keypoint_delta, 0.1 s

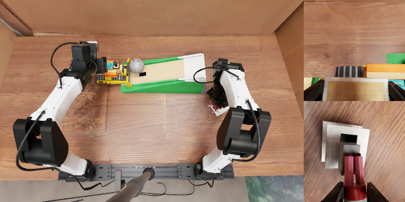R 314 755 242, 29 93 -21, 53 -34 -78, 22. L -254 694 435, 1 71 70, 100 0 -2, 63. Camera 850, 0 95 33, 100 0 0

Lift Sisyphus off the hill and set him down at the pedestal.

R504513501517490480493504513 L500500500459500501541500500
